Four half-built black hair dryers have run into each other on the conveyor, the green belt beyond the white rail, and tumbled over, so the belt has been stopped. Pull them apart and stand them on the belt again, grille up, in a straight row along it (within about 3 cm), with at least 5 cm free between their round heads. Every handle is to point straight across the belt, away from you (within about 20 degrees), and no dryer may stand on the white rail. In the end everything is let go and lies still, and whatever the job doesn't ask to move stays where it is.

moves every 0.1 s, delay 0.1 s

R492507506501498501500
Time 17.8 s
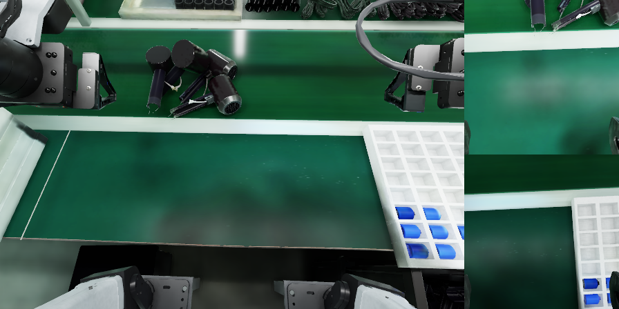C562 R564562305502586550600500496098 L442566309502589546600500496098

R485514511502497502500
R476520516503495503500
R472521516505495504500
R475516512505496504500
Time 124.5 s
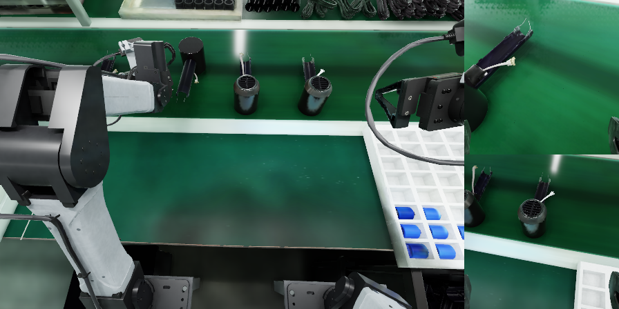C562 R569573318485561578598500519098 L432621375448548570584515552097

L539464523503520493500
L542464524501522492500
L546463525500525492500
L549463526501526491500
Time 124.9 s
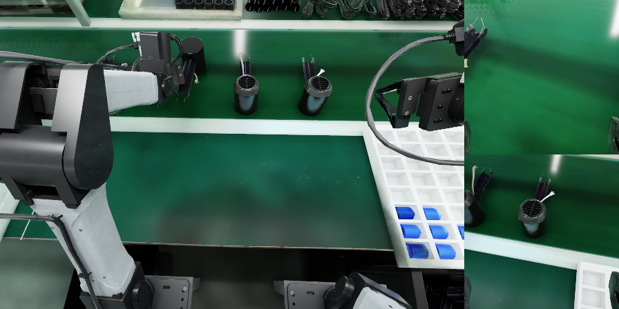C562 R569573318485561578598500519098 L443620380465556575593512535097

L537467520502520492500
L534472518501519493500
L532476516500518493500
L532477516500518494500
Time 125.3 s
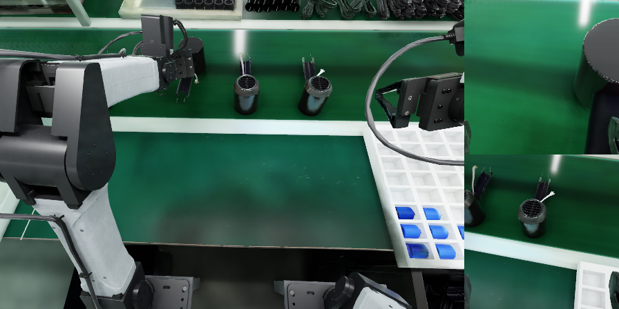C562 R569573318485561578598500519098 L452615384481560578598508518097

L526482513501514495500
L524489511500513495500
L521492509499512495500
L520490510499511496500
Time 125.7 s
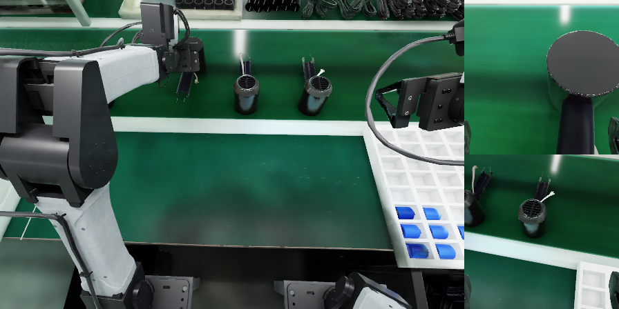C562 R569573318485561578598500519098 L458614386492563578600505507097

L519487510500510496500
L518485510501509496500
L518486509501509496500
L518488509500509496500
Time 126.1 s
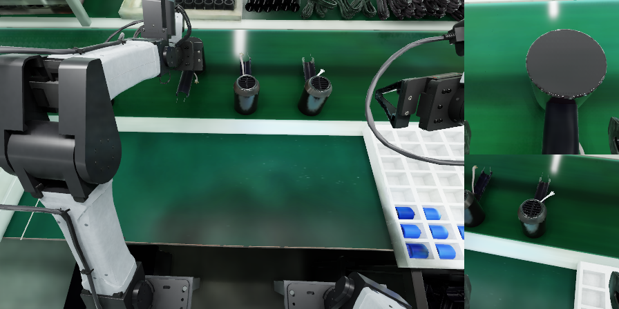C562 R569573318485561578598500519098 L461614387498564576600504500097

L516488508500508496500
L513488507501506496500
L510487506502505497500
L509487505502504497500
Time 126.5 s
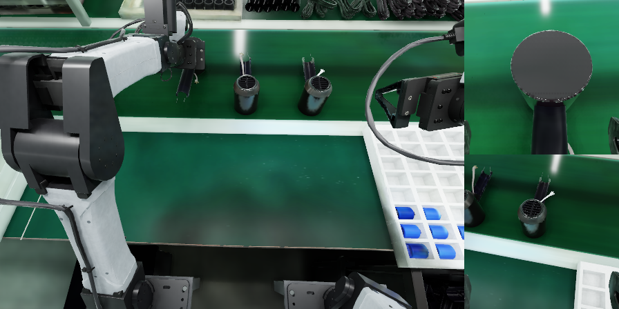C562 R569573318485561578598500519098 L463614388502566575600502496097

L508487505502503497500
L507487505502503497500
L506489504502502498500
L504494502
